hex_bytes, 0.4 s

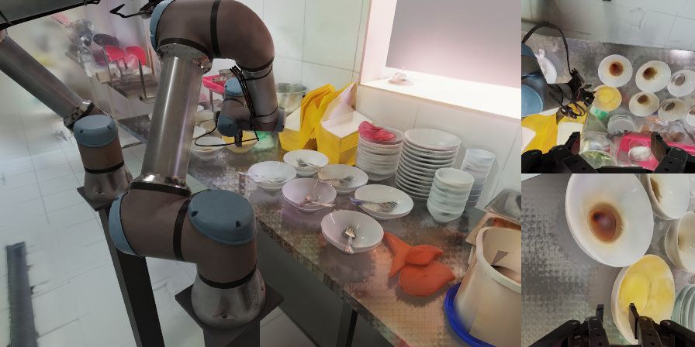R -90 510 1255, -2 84 54, -2 -54 84, 34. L -260 128 1216, 34 88 33, -71 1 70, 88. Camera 598, 0 47 88, 100 0 0

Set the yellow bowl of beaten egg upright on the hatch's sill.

80880B92B8008008009C6800800800800800800000
